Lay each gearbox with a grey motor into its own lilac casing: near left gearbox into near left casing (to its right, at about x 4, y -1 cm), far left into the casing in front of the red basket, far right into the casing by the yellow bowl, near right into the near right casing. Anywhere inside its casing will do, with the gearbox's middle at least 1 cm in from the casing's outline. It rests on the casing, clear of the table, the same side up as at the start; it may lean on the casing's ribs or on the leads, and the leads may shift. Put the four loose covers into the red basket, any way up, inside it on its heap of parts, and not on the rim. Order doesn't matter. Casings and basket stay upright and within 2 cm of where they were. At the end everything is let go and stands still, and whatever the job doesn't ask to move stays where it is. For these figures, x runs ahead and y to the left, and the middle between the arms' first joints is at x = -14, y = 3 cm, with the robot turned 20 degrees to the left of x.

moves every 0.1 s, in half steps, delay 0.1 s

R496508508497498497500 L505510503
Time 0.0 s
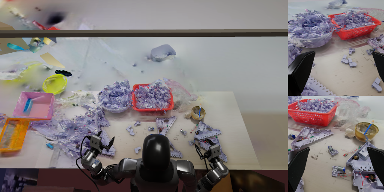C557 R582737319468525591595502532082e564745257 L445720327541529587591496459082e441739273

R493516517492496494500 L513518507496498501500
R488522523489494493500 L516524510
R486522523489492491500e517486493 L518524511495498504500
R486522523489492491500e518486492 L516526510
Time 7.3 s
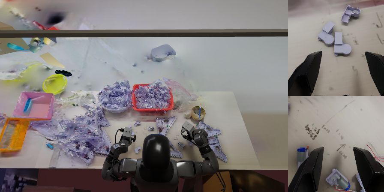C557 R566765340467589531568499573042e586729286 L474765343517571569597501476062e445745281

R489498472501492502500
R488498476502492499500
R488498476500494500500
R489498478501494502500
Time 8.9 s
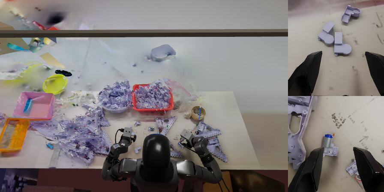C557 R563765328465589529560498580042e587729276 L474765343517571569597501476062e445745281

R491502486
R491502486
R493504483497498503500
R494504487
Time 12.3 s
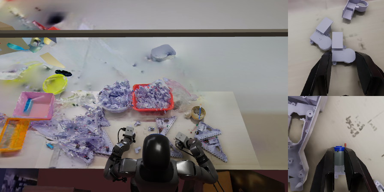C557 R556775327461588526557501582011e584734276 L476775348516571568597501476032e447747283

R500500500500500500489 L502500499500502500470
R502488499 L503488501
R503476501 L503476501
R503466501 L503466503
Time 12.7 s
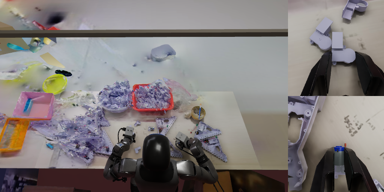C557 R557775328462589527558500582011e584733276 L476774348516571568597502475032e447747283

R503464503 L504466505
R506464505 L506468506
R508464504 L506468506
R508464504 L506470506
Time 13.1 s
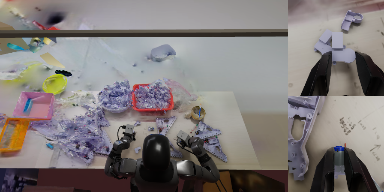C557 R558769328463589527558500582011e586731277 L476768349516571569597502475032e448747287

R505476503 L503482503e491488518
R501486504 L502494499e489490506
R498494501
R500496500 L504500499
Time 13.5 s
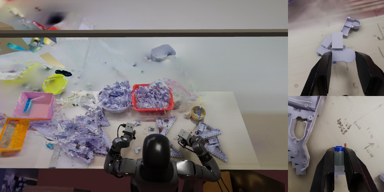C557 R559766329462589527558500582011e587730278 L476765350516571569597503474032e447746290

R501496502
hold
hold
hold
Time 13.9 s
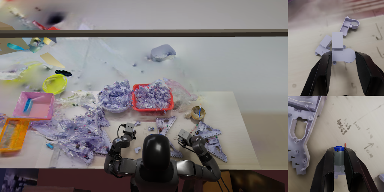C557 R559765329462589527558500582011e587729278 L477765350517571568597502474032e447746291

hold
R512498505 L501490502
R523498507 L501480504
R531498511500498500490 L501472504
R533500511 L501472502
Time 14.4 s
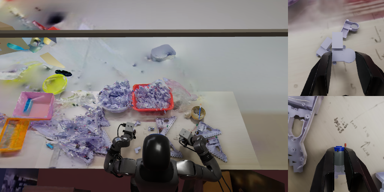C557 R562765330462589527557499582011e587729278 L477763351517571569597501475032e447746292

R528500510 L501476502499500498490
R528500508 L504480505
R530498509500498500490 L504480507e485478513
R533498511 L506480511502498499490e482474516
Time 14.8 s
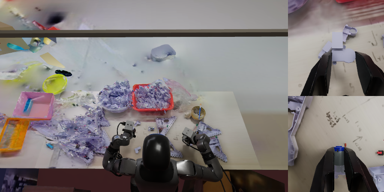C557 R566765331462589526556500583011e588727278 L477758351517571569597501475032e445743295

R533500513500496500490 L506484511
R529498512 L507486508
R531498511 L506488511
R531498511500498500490 L505488515
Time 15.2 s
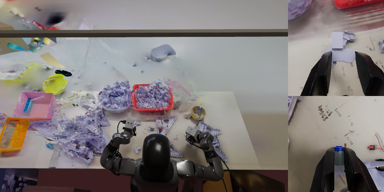C557 R571765333461588525554500584011e589726279 L478756353516570570597501476032e443739298

R533496513 L506488519e491478519
R535498512501496497490 L504488518e491476518
R530500509e507478508 L503490516
R530500509e507476510 L510492520501500497490
